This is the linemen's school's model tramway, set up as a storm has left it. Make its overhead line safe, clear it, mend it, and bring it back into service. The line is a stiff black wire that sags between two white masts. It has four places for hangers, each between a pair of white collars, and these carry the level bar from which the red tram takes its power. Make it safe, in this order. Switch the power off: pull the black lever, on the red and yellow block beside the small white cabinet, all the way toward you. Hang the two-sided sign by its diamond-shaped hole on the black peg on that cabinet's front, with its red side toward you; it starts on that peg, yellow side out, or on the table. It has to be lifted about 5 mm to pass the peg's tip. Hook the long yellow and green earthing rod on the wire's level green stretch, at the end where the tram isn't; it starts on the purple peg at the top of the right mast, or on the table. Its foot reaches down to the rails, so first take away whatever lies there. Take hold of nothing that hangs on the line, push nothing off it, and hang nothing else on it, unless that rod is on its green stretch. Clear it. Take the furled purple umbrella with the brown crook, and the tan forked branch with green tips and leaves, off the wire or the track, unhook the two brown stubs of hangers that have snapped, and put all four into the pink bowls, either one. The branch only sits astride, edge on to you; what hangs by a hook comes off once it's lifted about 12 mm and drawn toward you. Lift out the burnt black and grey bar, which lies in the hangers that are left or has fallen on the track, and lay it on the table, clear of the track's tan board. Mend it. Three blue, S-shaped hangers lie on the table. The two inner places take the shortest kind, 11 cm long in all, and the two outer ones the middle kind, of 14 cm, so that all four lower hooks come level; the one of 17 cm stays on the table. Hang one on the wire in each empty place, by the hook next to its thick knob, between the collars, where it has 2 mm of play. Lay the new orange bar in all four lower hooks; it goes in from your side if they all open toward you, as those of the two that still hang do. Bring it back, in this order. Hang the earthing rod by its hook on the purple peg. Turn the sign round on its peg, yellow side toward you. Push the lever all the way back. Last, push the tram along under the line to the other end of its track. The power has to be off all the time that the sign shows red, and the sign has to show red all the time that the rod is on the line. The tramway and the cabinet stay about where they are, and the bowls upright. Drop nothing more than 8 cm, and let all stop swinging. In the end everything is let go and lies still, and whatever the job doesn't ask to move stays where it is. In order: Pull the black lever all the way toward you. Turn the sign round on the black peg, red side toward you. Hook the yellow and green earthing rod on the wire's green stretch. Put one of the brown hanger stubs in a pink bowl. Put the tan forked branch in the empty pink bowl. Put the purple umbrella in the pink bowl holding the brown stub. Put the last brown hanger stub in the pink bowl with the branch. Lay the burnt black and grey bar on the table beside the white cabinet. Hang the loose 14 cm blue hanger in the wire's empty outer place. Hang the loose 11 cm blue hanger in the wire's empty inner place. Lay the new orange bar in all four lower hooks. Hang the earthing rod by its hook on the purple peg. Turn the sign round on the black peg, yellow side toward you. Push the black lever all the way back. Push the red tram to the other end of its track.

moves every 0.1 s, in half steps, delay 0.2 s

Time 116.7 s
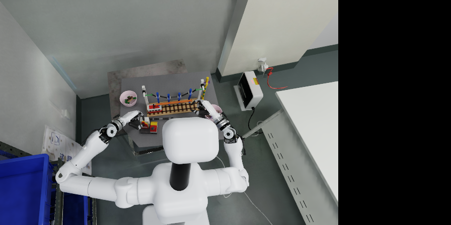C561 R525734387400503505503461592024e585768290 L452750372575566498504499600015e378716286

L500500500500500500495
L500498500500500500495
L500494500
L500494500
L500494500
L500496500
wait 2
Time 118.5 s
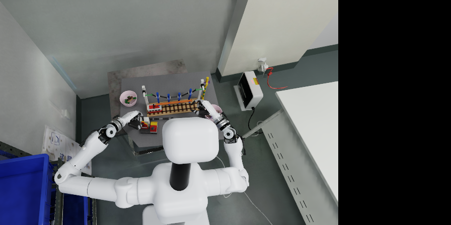C561 R525734387400503505503461592024e585768290 L452748371575566498504498600010e378715285

L499502487
L499502487
L499500487
L501500486
L501502486
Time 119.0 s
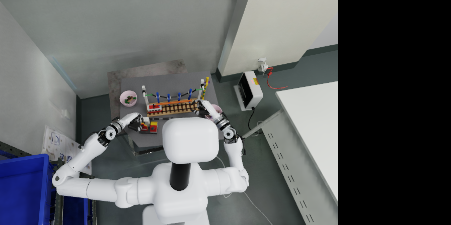C561 R525734387400503505503461592024e585768290 L452748368575566498504499600010e377713282

L500502492
hold
hold
hold
L501500483500502497495
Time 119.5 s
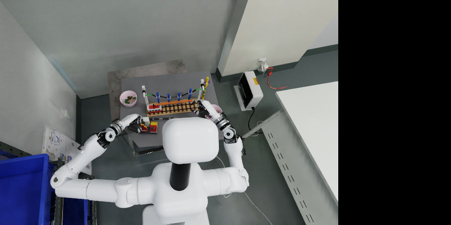C561 R525734387400503505503461592024e585768290 L452748366575566498504499600010e376711280

L502498466500502494495
L507494456502506487495
L515490454505508479495
L529484455507510472495
L542478454506512468495
L547474471509512468495
